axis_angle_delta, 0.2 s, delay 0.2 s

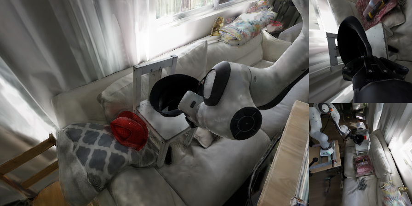R 502 149 379, 66 -41 -63, -53 35 -77, 11. Camera 273 534 843, 53 -50 -69, -73 -68 -7

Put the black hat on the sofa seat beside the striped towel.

position: -0.3 -0.4 0.8; rotation: -0.96 -0.23 0.14 1.3; gripper: 0.0
